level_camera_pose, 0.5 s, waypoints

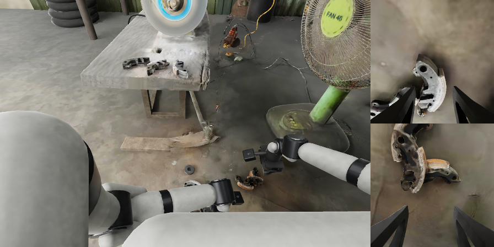R 336 681 400, 1 100 1, 4 -1 100, 52. L 95 732 240, 1 100 1, 20 0 -98, 42. Base. Camera 775, 0 72 69, 100 0 0
R584670350501600501504499600052 L524683310501600501520500402042 B500500500

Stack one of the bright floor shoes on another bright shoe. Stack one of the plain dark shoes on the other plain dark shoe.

R573679345500600499502501600053 L524688308501600499519499402043
